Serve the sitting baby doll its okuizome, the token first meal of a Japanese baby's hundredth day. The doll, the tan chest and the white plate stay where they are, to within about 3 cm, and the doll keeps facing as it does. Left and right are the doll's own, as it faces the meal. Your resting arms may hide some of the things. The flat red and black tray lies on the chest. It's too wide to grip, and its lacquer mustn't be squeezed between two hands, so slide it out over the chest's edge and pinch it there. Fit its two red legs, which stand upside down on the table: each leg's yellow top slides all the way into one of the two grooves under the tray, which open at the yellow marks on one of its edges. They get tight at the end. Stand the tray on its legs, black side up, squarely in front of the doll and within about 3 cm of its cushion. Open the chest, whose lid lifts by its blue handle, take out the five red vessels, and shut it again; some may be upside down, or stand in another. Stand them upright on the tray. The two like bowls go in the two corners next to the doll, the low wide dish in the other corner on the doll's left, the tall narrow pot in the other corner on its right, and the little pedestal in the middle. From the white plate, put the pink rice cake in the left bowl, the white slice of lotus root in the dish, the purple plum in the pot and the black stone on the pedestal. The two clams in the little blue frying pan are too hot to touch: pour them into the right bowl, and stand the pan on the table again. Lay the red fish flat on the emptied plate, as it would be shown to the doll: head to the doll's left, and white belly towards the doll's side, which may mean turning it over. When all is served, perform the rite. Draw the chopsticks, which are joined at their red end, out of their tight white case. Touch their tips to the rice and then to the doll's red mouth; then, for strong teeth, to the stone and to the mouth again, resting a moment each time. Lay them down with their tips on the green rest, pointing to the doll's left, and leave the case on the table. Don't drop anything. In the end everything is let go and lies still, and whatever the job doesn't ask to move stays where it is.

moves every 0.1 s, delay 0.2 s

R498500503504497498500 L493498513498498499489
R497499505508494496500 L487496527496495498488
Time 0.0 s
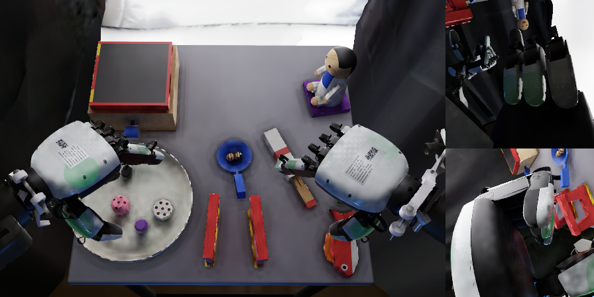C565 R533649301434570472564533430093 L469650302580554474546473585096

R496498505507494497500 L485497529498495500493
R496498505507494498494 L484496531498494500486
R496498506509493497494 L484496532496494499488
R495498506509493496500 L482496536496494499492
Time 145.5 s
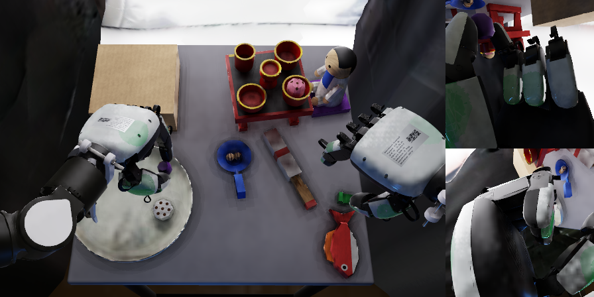C565 R543643305431570480555533424051 L481656316583556494511493599019

L513491523502507499500
L516490526501509499500
L520486533502510498500
L514491524502507499500
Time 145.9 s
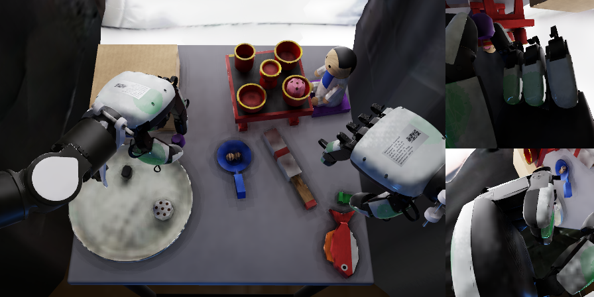C565 R543643305431570480555533424051 L486652326583555487522491597019

L514491523501506500500
L518489525500508501500
L522484531500509500500
L517488522501505499500
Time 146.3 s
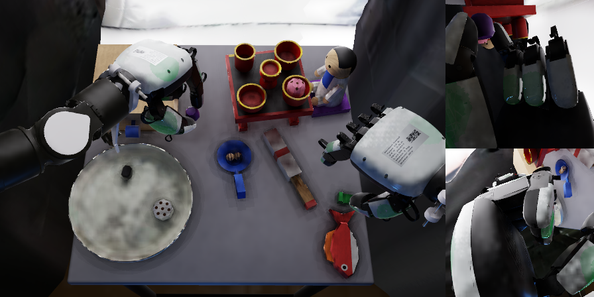C565 R543643305431570480555533424051 L491649336581555479532489594019

L517489521500505501500
L520488523499507503500
L522483529500506503500
L516488521501505503500
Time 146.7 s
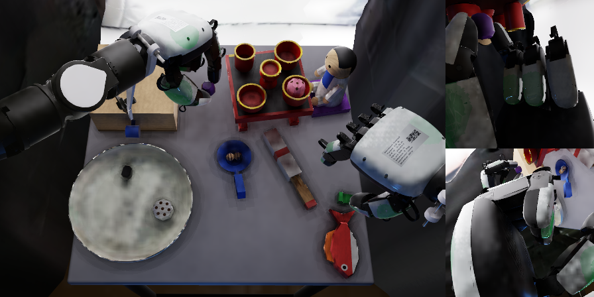C565 R543643305431570480555533424051 L497645345579555472539490591019

L516491517500504504500
L517492514497503503500
L515491516500504504500
L515491514500503503500
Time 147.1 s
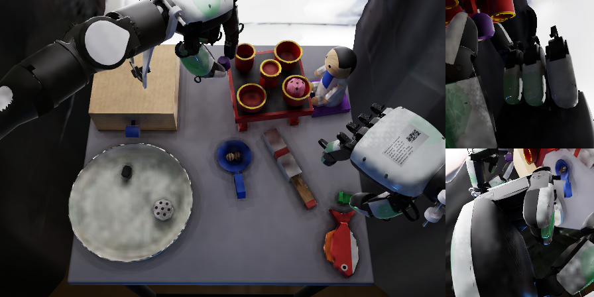C565 R543643305431570480555533424051 L503641353575558467545493589019

L513493510
L510495506500502502500
L507498505499502502500
L506500505499501503500
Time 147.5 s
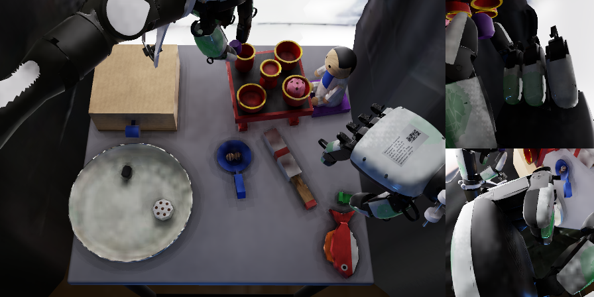C565 R543643305431570480555533424051 L507638358572560465547495588019

L507500506499501503500
L508500505499502504500
L508500505499501503500
L507499504
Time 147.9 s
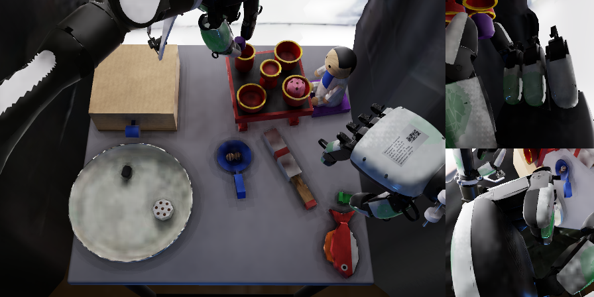C565 R543643305431570480555533424051 L509639360568563463549499587019

L504499502
L502498500
hold
hold
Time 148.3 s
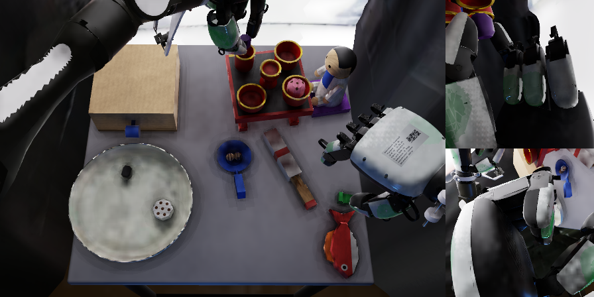C565 R543643305431570480555533424051 L511639361567564462549500587019

hold
hold
hold
hold
hold
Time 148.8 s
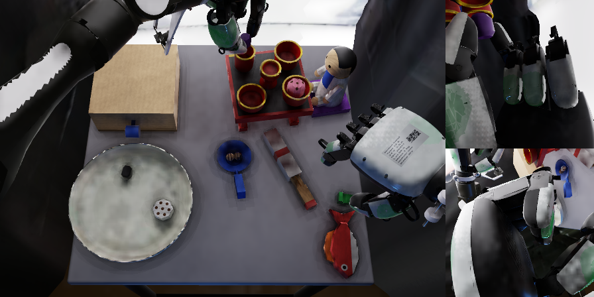C565 R543643305431570480555533424051 L511639362567564462549500587019

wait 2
L500504500
L501507500
L501509499499500499500
L500508499
L500507500
L499507501
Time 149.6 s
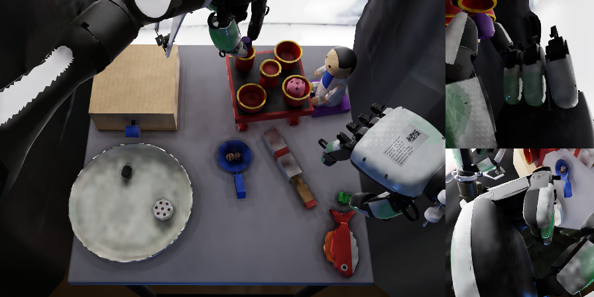C565 R543643305431570480555533424051 L511640361567564461550500587019

L500508501
L500506500500499500522
L500503500500499500522
L499501501500500500513
